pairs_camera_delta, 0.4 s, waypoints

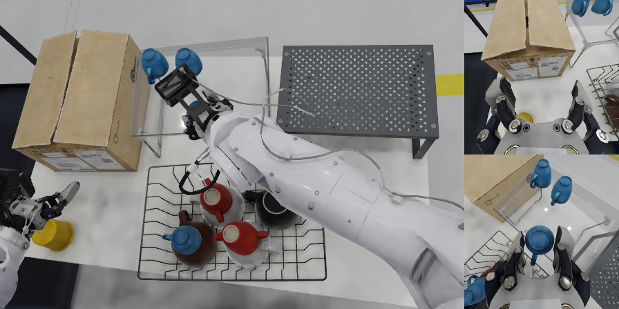R -68 -89 778, -41 -35 85, 76 -64 11, 55. L -377 54 824, 22 -69 69, 97 8 -23, 106. Camera 887, -18 -37 -91

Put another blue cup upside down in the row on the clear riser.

R: position x=+16 y=-118 z=+34 rotation rx=+0.9 ry=+9.8 rz=+20.5 grip=-22 | L: position x=+0 y=+0 z=+0 grip=+1
